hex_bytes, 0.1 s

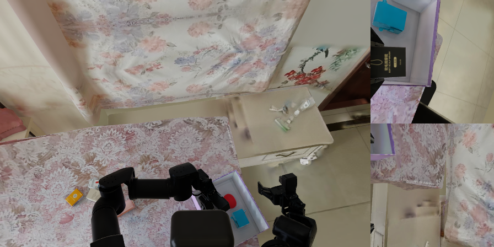R 375 1124 325, -22 60 77, 97 4 25, 94. L 149 1170 187, 34 79 -52, -84 0 -55, 38. Camera 1359, 1 88 47, 100 -1 0

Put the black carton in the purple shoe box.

8008008008008008001DB7BE7D68767F87DE7F1C87
